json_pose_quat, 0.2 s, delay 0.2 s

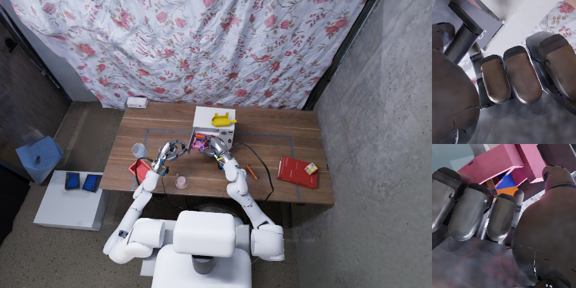R 508 82 291, 15 71 -69, -98 20 0, 35, tips -64 -140 233, -65 -187 232, -25 -141 141, -5 -144 132, 11 -151 128. L 512 175 264, 30 -94 -18, 95 31 0, 13, tips -66 153 213, -68 177 217, -35 149 125, -21 153 116, -2 162 108. Camera -126 -21 1383, 52 2 -86, 7 -100 2
{"right": {"position": [0.508, 0.082, 0.291], "rotation": [0.307, -0.580, 0.713, 0.247], "gripper": 0.035, "thumb": [-0.064, -0.140, 0.233], "index": [-0.065, -0.187, 0.232], "middle": [-0.025, -0.141, 0.141], "ring": [-0.005, -0.144, 0.132], "little": [0.011, -0.151, 0.128]}, "left": {"position": [0.512, 0.175, 0.264], "rotation": [0.519, 0.452, 0.620, -0.377], "gripper": 0.013, "thumb": [-0.066, 0.153, 0.213], "index": [-0.068, 0.177, 0.217], "middle": [-0.035, 0.149, 0.125], "ring": [-0.021, 0.153, 0.116], "little": [-0.002, 0.162, 0.108]}}

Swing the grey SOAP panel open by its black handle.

{"right": {"position": [0.510, 0.094, 0.276], "rotation": [0.304, -0.582, 0.712, 0.250], "gripper": 0.031}, "left": {"gripper": 0.012}}
